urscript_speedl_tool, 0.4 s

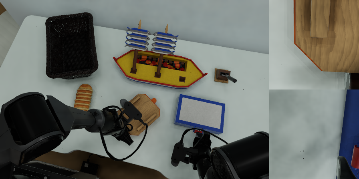R 227 768 110, 15 73 67, 14 -68 72, 27. L -51 797 149, 10 99 11, 69 1 -73, 19. Camera 823, 0 93 37, 100 0 0

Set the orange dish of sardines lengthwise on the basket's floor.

speedl(in_tool([0.001, 0.001, -0.001, 0.01, 0.00, 0.00]), a=5) # right
rq_move(182) # right
speedl(in_tool([0.008, 0.002, -0.050, 0.01, 0.01, 0.01]), a=5) # left
rq_move(254) # left
